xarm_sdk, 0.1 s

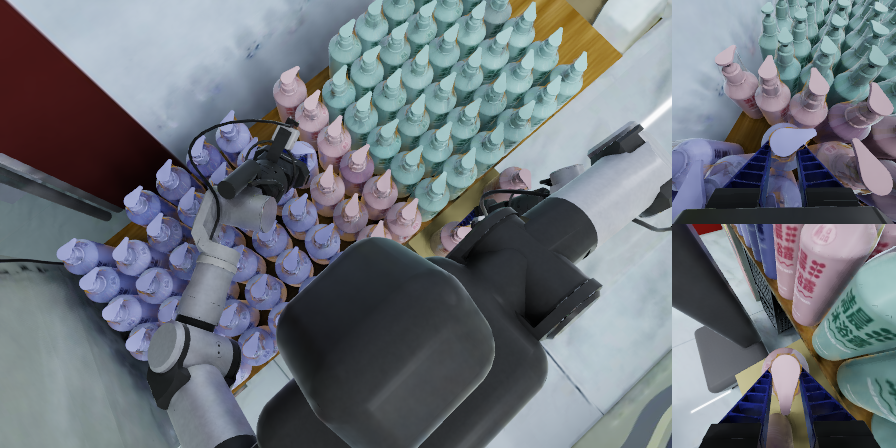R 35 -358 72, 34 61 -72, 87 -49 0, 34. L 427 -193 192, 23 -69 -68, -95 -32 0, 33. Camera 119 -17 1230, 12 -12 -99, -69 -72 0
right.set_servo_cartesian([35.1, -358.2, 72.0, 179.6, -44.0, 61.2])
right.set_gripper_position(283)
left.set_servo_cartesian([427.3, -193.3, 192.0, 179.6, -46.8, -70.9])
left.set_gripper_position(272)

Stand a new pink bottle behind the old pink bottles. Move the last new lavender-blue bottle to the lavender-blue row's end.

right.set_servo_cartesian([35.4, -357.9, 72.5, 179.6, -44.1, 61.3])
right.set_gripper_position(0)
left.set_servo_cartesian([427.2, -194.4, 193.9, 179.6, -47.2, -71.1])
left.set_gripper_position(0)
